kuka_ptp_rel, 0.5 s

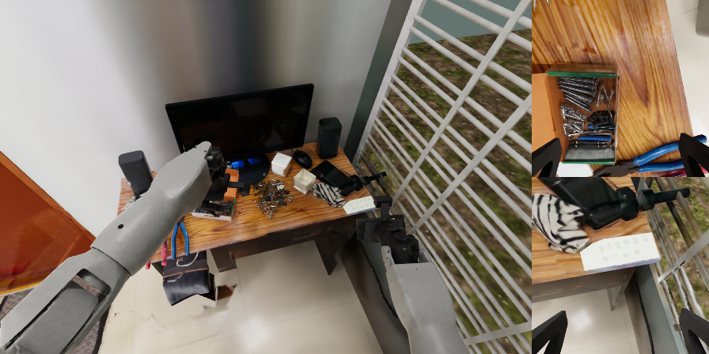R joints 7 -8 0 98 -1 -41 0, 586 -277 91, 77 -5 -63, 3 -99 12, 89. L joints 36 31 -44 -75 -45 21 87, 635 216 118, 0 0 -100, -100 8 0, 89. Torso joints -170. Base. Camera 161 61 826, 63 0 -77, 0 -100 0

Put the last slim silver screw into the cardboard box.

END
